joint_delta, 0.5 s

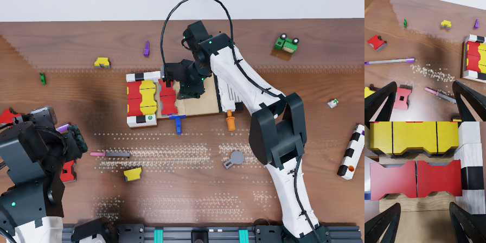R joints 28 141 126 -61 -26 -64, 440 56 69, 0 48 -88, 100 7 3, 63. L joints 18 48 45 -42 0 0, 243 339 211, 68 25 -68, 34 -94 -1, 75. Camera 54 30 794, 35 2 -93, 0 -100 -2

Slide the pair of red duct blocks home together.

R517514477527485510499 L500500500500500500499
